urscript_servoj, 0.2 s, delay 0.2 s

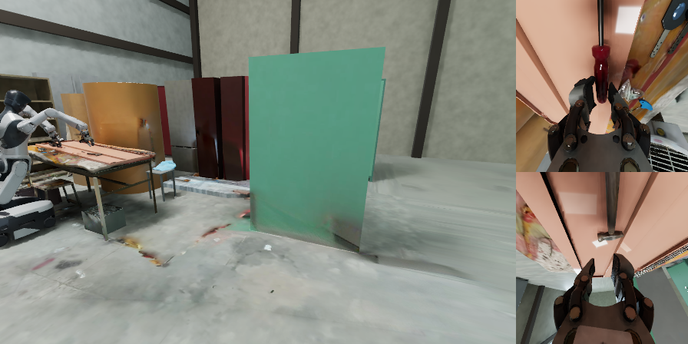R joints 50 -67 -116 -72 -42 -35 -18, 446 -599 136, 10 -30 -95, 99 3 10, 31. L joints 135 93 -128 -99 -13 -8 -36, 411 38 88, 25 3 -97, -97 5 -25, 20. Camera -1482 -3700 657, 88 39 -28, 40 -92 0
servoj([0.8723, -1.1632, -2.0182, -1.2645, -0.7320, -0.6182, -0.3167]) # right
rq_move(190) # right
servoj([2.3486, 1.6249, -2.2256, -1.7292, -0.2190, -0.1457, -0.6292]) # left
rq_move(212) # left

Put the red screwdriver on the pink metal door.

rq_move(188) # right
servoj([2.4499, 1.6279, -2.1783, -1.4607, -0.1569, -0.3633, -0.6040]) # left
rq_move(255) # left
